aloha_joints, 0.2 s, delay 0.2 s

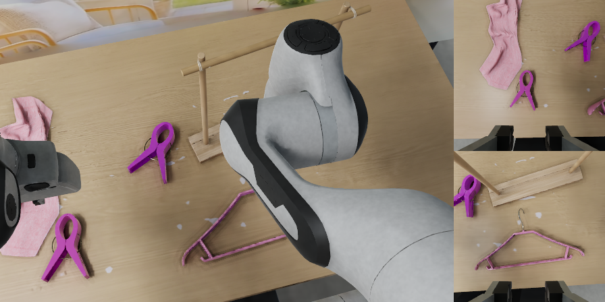R joints -1 -38 -2 -159 1 119 48, 324 -235 302, -3 5 -100, -12 -99 -4, 27. L joints -2 -39 -2 -158 -1 121 46, 334 199 314, 2 1 -100, -7 -100 -1, 26. Camera -4 -43 1070, 40 -11 -91, -27 -96 0
[-0.039, -0.674, -0.037, -2.761, -0.014, 2.109, 0.794, 0.34, -0.020, -0.663, -0.039, -2.774, 0.023, 2.082, 0.844, 0.34]

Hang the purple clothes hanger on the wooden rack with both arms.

[-0.128, -0.530, -0.148, -2.762, -0.012, 2.153, 0.784, 0.46, -0.080, -0.551, -0.110, -2.811, 0.165, 2.150, 0.994, 0.46]
